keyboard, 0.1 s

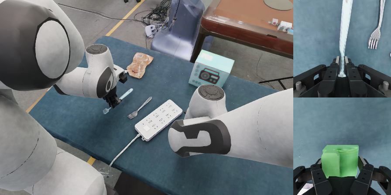R 177 729 313, 0 100 0, -64 0 -77, 63. L -158 731 490, 1 100 0, 81 0 -58, 8. Camera 801, 1 81 59, 100 -1 0

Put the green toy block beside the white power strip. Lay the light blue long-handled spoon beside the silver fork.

R> a15 f3 w19 e3 x40 L> d11 f6 w6 x8
